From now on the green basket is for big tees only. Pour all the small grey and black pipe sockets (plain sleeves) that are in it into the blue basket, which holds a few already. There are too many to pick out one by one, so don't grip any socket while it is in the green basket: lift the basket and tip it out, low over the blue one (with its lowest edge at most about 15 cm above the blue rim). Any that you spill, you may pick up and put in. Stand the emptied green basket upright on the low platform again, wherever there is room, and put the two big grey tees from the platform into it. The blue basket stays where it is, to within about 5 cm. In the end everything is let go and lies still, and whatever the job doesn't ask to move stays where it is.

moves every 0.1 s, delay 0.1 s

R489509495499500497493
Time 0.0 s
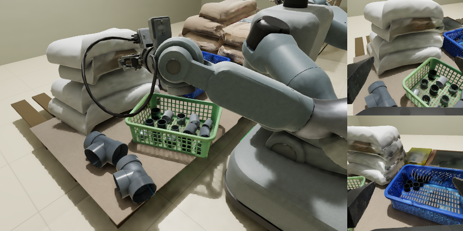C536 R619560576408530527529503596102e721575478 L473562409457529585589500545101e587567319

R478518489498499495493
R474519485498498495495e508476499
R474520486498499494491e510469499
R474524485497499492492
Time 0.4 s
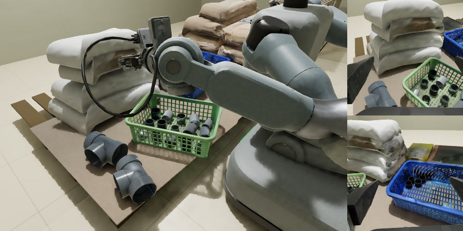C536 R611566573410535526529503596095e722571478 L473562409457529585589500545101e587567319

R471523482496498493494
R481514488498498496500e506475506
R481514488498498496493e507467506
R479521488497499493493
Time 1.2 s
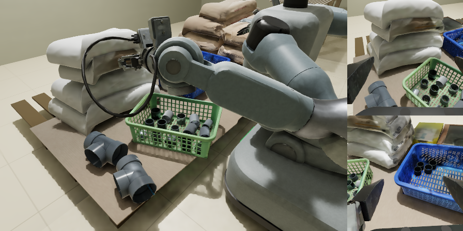C536 R594580564416550522528505596081e725554488 L473562409457529585589500545101e587567319

R473523480497498493495
R483514486498498496500e498478520
R483513487498498496494e496476523
R480520486498499493494
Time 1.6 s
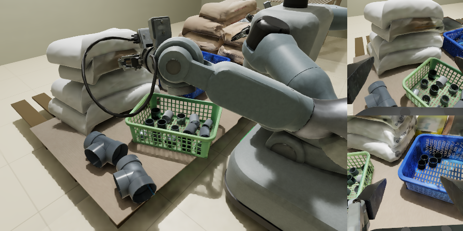C536 R586586560420556520528506596075e724547498 L473562409457529585589500545101e587567319

R473522480497498493495
R483514486498498496500
R484514486498498495494
R480519486497499493495e483496542
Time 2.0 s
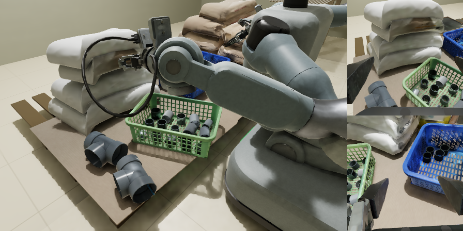C536 R578593555424563518528507596069e721544511 L473562409457529585589500545101e587567319

R473521478497497493500e476498550
R485513487498498496500
R485513486498498496495
R480519485497499493495
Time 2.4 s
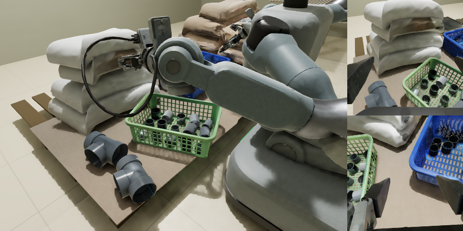C536 R570600549429569514527508596065e713544527 L473562409457529585589500545101e587567319

R475522480496498492500
R485513489498499496500
R486514489499499495495
R481519487498500493500
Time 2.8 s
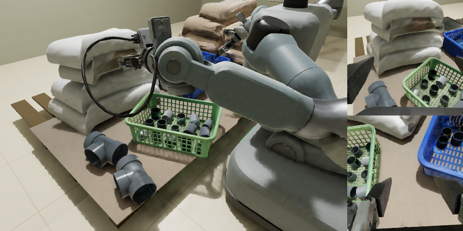C536 R562607544436576511527509596061e701545542 L473562409457529585589500545101e587567319

R475521480496498493500
R485513490498499496500
R485514490498499495500e467494522
R481519486497500493500e453491528
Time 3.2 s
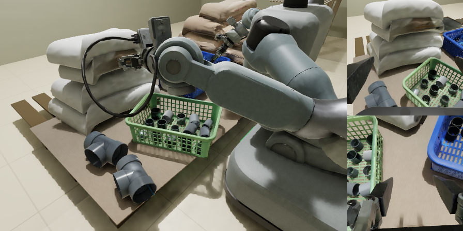C536 R554614538442581507526511596057e686547555 L473562409457529585589500545101e587567319

R476520483498499492500
R486512491499499495500
R485513491498499495495
R481518487497500493495
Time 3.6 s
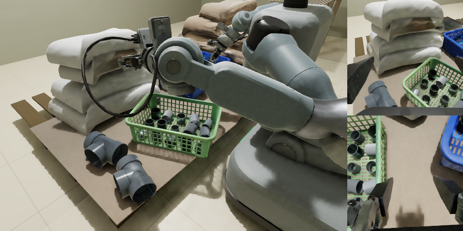C536 R547620532450586504526511596057e668544564 L473562409457529585589500545101e587567319

R476521482497499492500e442490514
R486514490498499495500e464488507
R486513493499500495500
R482518487498500493500
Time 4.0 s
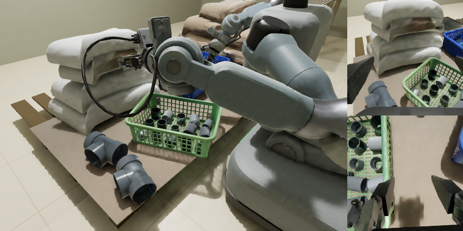C536 R540627526458591500526513596053e650542568 L473562409457529585589500545101e587567319

R477521481497499492500
R486513491498500495500e465491500
R486513491498500495500e465489497
R482517487498500492500
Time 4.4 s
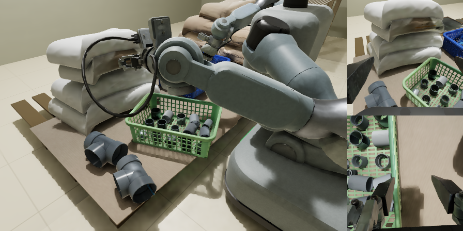C536 R533634519466594495527514595053e633540568 L473562409457529585589500545101e587567319

R478519483497499492500
R485513491498500495500
R488511493499500496500
R489511491499500495500e474495493
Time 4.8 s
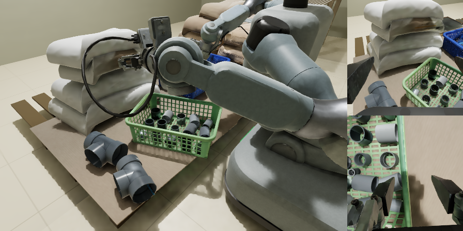C536 R527640514475597492527515595053e618539566 L473562409457529585589500545101e587567319

R490510491498499496500e475494492
R491508496499500497500
R493507497
R494505496500500498500
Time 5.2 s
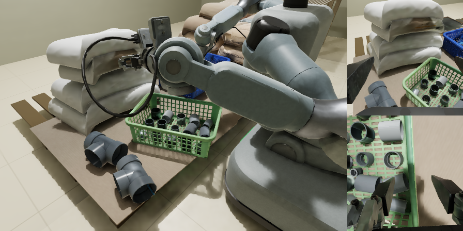C536 R523643510480598490528516595053e610538564 L473562409457529585589500545101e587567319

R496505497499500498500
R496504498
R497504497499500498500e491496496
R497503496e490495495
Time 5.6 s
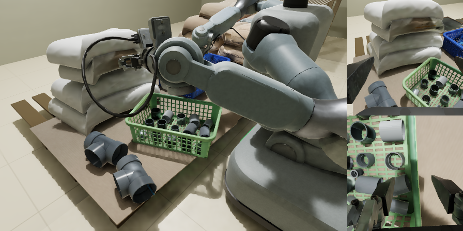C536 R521645509483598489528516595053e606539563 L473562409457529585589500545101e587567319

R496503498
R497502499500500499500
R499502498
hold
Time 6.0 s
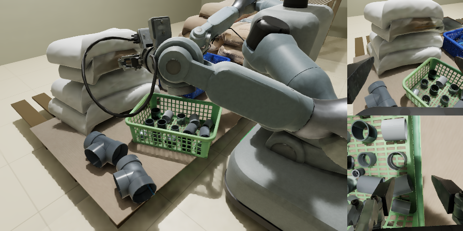C536 R520646508484598488528516595053e604538561 L473562409457529585589500545101e587567319

hold
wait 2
R499512505497499501494
R497523509494499502494
R498533509495500500493
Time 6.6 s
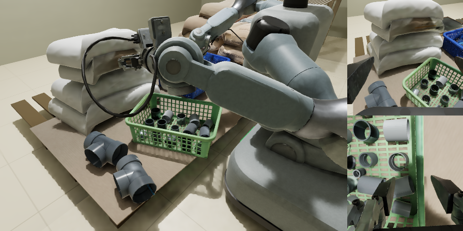C536 R519649508483597485526519595050e603540561 L473562409457529585589500545101e587567319

R496536503497500500500e490512496
R497526498e487500494
R498525499
R494530498
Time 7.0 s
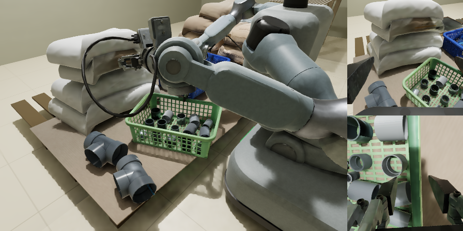C536 R518661509483597481526523594045e601545561 L473562409457529585589500545101e587567319

R497525496
R497523496499500499494e483499491
R494525496500500500494e479498489
R498517501501500500460
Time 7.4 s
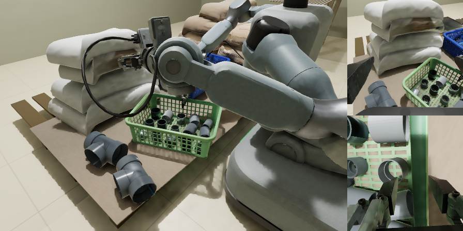C536 R516671507483597480526524594042e596548558 L473562409457529585589500545101e587567319

R500506502500501500460
R499500502500501500472
R499499499500500500491
R498498498499500501492
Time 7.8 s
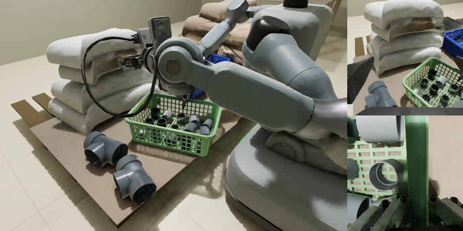C536 R516675508483597482526522594009e594549556 L473562409457529585589500545101e587567319

R498498498499500501492
R499499498499500500492
R499488498
R499476499
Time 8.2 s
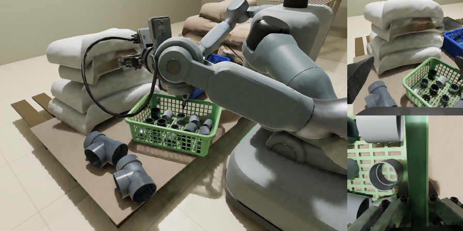C536 R516674508483597482526522594009e594548557 L473562409457529585589500545101e587567319

R497463506
R494457512
R494458521500499502492e512466504
R495461526500498502492e513466503
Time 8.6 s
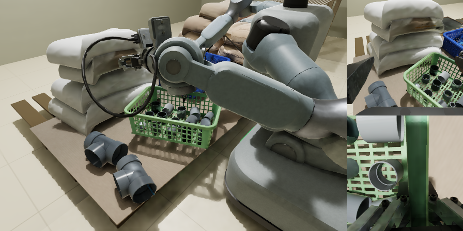C536 R516662511484597481526523594009e597540558 L473562409457529585589500545101e587567319

R497468526
R497474522501499501492
R497484511
R497492504e500491498
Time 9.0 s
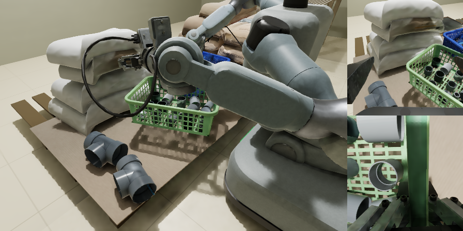C536 R516651519484597481523522595009e601531559 L473562409457529585589500545101e587567319

R497496501e498493498
R498497500
R498498499
R498497499
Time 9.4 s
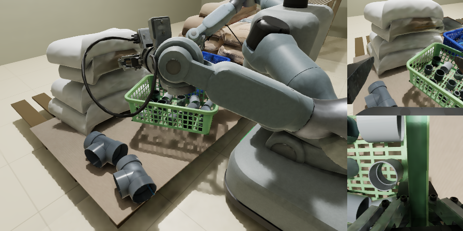C536 R516650520484597481523522595009e602529559 L473562409457529585589500545101e587567319

R498497499
R498498499
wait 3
R503484515504496502492
R506469531508492504492
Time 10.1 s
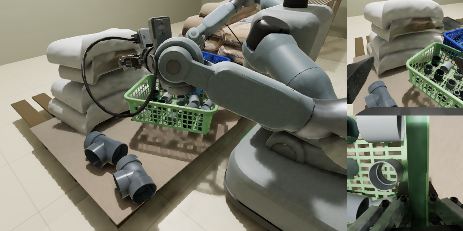C536 R515648520483597482522522595009e603527559 L473562409457529585589500545101e587567319

R509460543511490505492e526459499
R511459544511489505492e522446490
R515459545510488504492
R517460549510489504492
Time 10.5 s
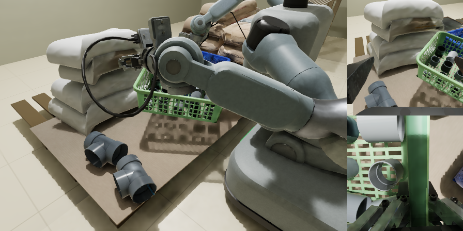C536 R518633534478597491504510599009e611512557 L473562409457529585589500545101e587567319

R516461550509489504492e530460487
R516462548508488504492e532468489
R517463550508488504492
R517463551507488504492
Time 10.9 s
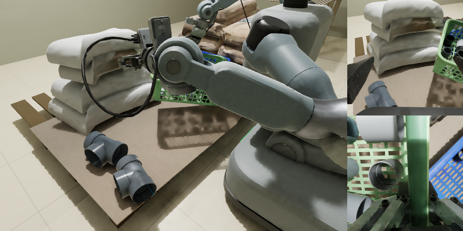C536 R524617551473596497484498599009e623497553 L473562409457529585589500545101e587567319

R515463551506488504492e525480489
R513463553506488504492e517477484
R513464558507488502492
R513466559507489502492
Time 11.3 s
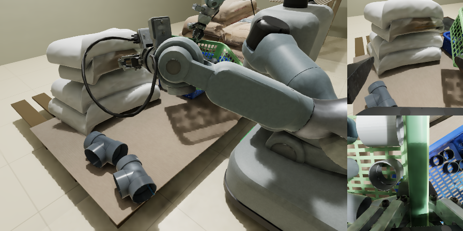C536 R530603569469595498463490592009e633491550 L473562409457529585589500545101e587567319

R507466560507489503492
R504467561507490503492e499500500
R500473554506493502492
R498480546506495502492
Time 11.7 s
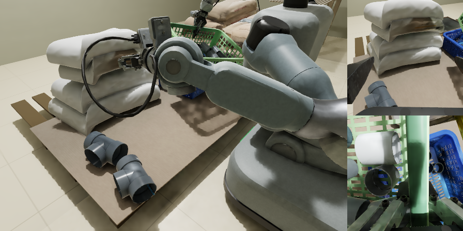C536 R533589588466594499447482583009e635489549 L473562409457529585589500545101e587567319

R496483540506495502492
R498488530504497501492
R495488531505498501492
R492487535506497502492
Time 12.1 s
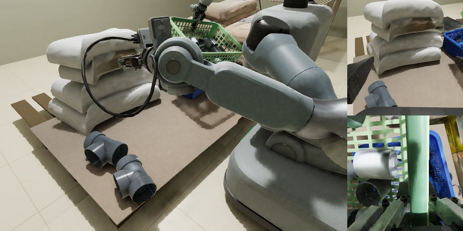C536 R531583600464593501441476577009e631491550 L473562409457529585589500545101e587567319

R490484540507496503492
R494489530505498502492
R493489530505499503492
R490488533506497504492
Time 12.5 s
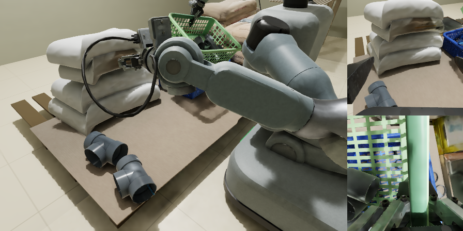C536 R528579611461592504437470572009e627494551 L473562409457529585589500545101e587567319

R488485541508497504492
R492489531506499503492
R492489530507499504492e495512507
R490488534508498506492
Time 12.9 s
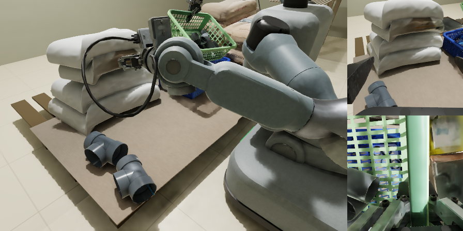C536 R523574622456589509435462566009e622498553 L473562409457529585589500545101e587567319

R488485541509498508492
R494490532507499505492
R495490532508500506492
R491487535510499508492
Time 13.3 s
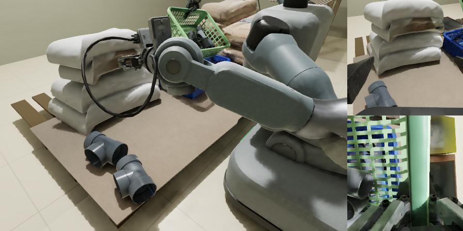C536 R519570632448584515436450559009e621503556 L473562409457529585589500545101e587567319

R492485537510499509492
R497486539512500511492
R497485540515501514492
R500487533515502514492
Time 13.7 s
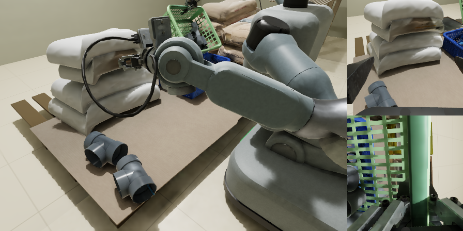C536 R515565645436573525443433548009e622506558 L473562409457529585589500545101e587567319

R502489524515503513492
R504490516515505512492
R507491511514507512492
R508493503514508512492e532498500
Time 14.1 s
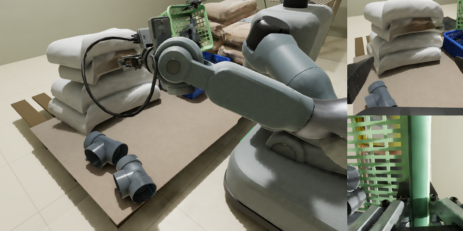C536 R515562654426552543459415534009e632505559 L473562409457529585589500545101e587567319

R509494499514508512492e530501501
R510493493513507513492
R510492490514508512492
R514493488515508512492
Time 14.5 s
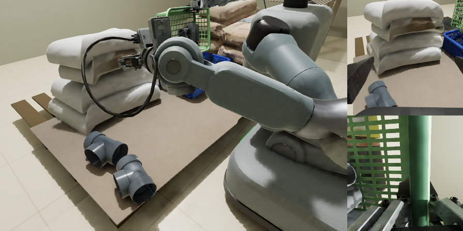C536 R519560654426530560478405521009e642505559 L473562409457529585589500545101e587567319

R515495483515507512492
R518496478515506512492
R519496475516505512492
R519497471516503512492
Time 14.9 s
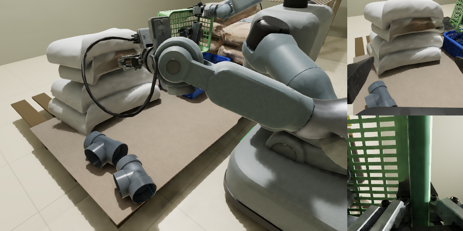C536 R526559647430504572496400502009e649509561 L473562409457529585589500545101e587567319

R519499469515501511492e513526508
R514499477511500507492e510520506
R515500478511500507492
R518496474513500509492
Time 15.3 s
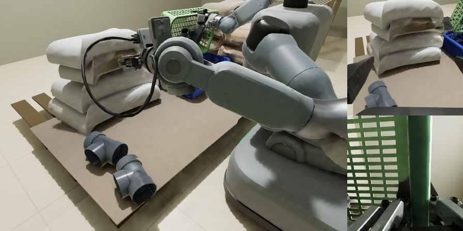C536 R533561637433483572509401485009e653518563 L473562409457529585589500545101e587567319

R518500474512500509492
R510503485507500504492
R508503488506500503492
R510498486508500504492
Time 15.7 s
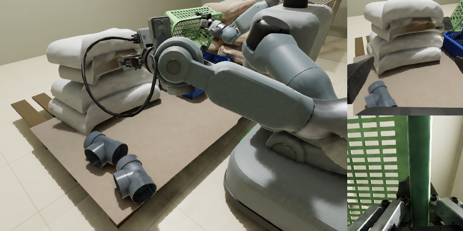C536 R538561630435469570518405474009e653524565 L473562409457529585589500545101e587567319

R511503486507500504492
R510504489505500503492
R508503491504500502492
R507501492504500502492
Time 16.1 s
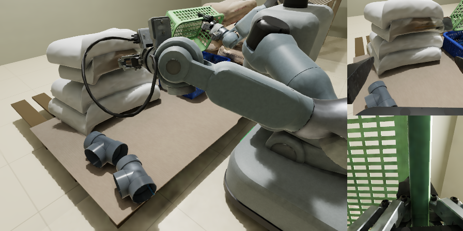C536 R541562625437461567522408468009e653528566 L473562409457529585589500545101e587567319

R505501492504500501492e507512501
R505501493504500501492e509513501
R506501495503500502492
R505500494503500502492
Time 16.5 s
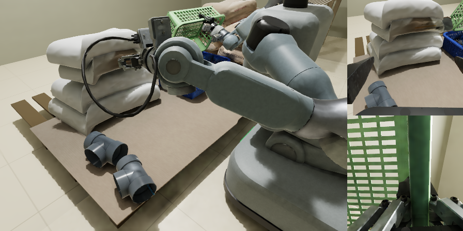C536 R543563623438458566524409465009e655532566 L473562409457529585589500545101e587567319

R506500495504500501492
R505500496503500501492e508510500
R504499498e508509500
R504499500
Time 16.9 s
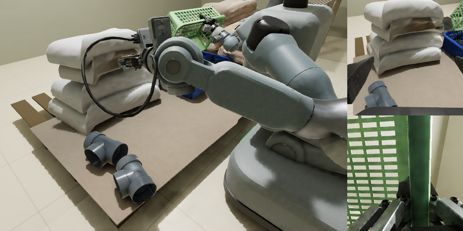C536 R543563622438456565526410464009e656534567 L473562409457529585589500545101e587567319

R502499498
R502499498
R502498499
R502499499
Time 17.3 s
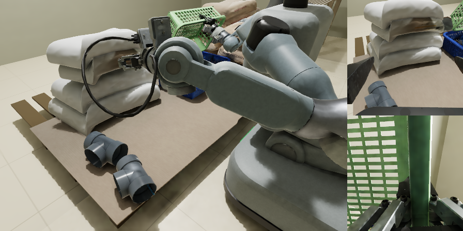C536 R544563621438455565526411463009e656535567 L473562409457529585589500545101e587567319

R502500500
hold
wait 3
R499496490495501495492
R497491481489501491492
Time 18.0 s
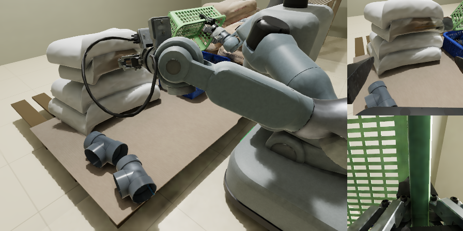C536 R544563621438457566524410463009e658534566 L473562409457529585589500545101e588566319

R494485471485500490492 Le504484497
R492483467485500490492 Le505479496
R493484465485499491492 L500502499
R492485465485499491492
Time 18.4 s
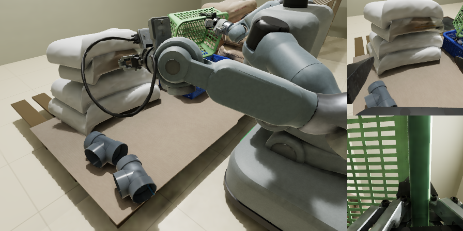C536 R543560613435482574508402483009e667523561 L473562409457529585589500545101e589562318

R492487465486499489492e489431474
R492488466486499489492e494440470 Le504481498
R493492467485499490492 Le504480497
R493493467485499491492 L500502499
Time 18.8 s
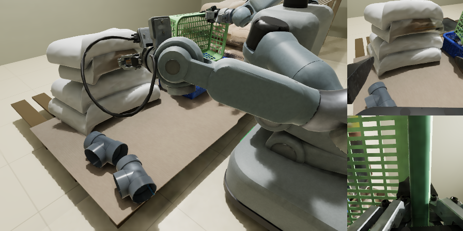C536 R541558600435511576492401507009e665499551 L473562409457529585589500545101e589560318

R493496468485499491492e495460469
R491497468485499491492e491460467
R492502469485499492492
R492504470485500493492 Le502488499
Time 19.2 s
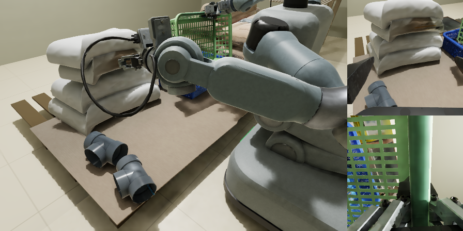C536 R539560587439538570478408531009e664485539 L473562409457529585589500545101e589558318

R491510471484500493492e483473475 Le502488499
R490513471484500493492e478471473
R491517475485501493492
R490520476485502493492
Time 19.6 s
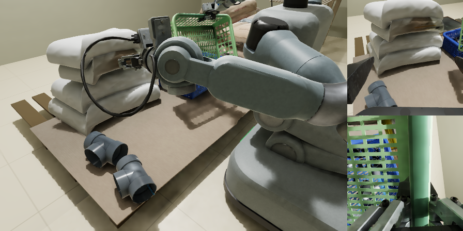C536 R537566575445560558469421553009e658476531 L473562409457529585589500545101e590555318

R493515483489501496492e479486486
R492516485490501497492e476485484 L502514494497499498493
R494523484489503495492 L505527487493499496493
R493524483489502496492 L506530487493499495495
